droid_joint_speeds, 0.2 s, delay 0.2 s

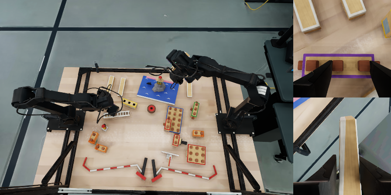R joints -25 91 85 -49 31 -85, 253 -136 255, 67 22 -71, 41 69 60, 22. L joints 11 66 25 -30 -23 -48, 102 257 48, 44 -24 -87, -47 -88 0, 45. Camera -307 13 1034, 42 1 -91, 2 -100 0

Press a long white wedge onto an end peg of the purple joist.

[0.16, 0.08, 0.00, 0.16, 0.16, 0.32, 1.00, 0.00, 0.00, 0.00, 0.00, 0.00, 0.00, 1.00]
